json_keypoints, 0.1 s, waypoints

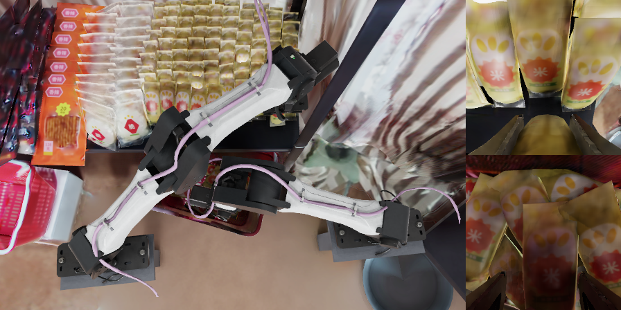R 170 21 -281, 33 -5 -94, -34 -94 -7, 54. L 314 -118 59, 23 -2 -97, -2 -100 1, 34. Camera -25 25 840, 27 -3 -96, -10 -100 0
{"right": {"points": [130.4, 27.2, -168.2, 182.7, 55.9, -278.7, 157.9, -13.3, -283.8]}, "left": {"points": [286.0, -116.3, 176.0, 313.0, -145.2, 59.5, 314.3, -91.1, 59.0]}}

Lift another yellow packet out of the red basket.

{"right": {"points": [130.2, 24.4, -177.9, 184.2, 50.6, -288.1, 159.6, -18.7, -292.0]}, "left": {"points": [285.6, -116.0, 166.1, 311.6, -143.5, 49.2, 312.9, -90.5, 49.0]}}
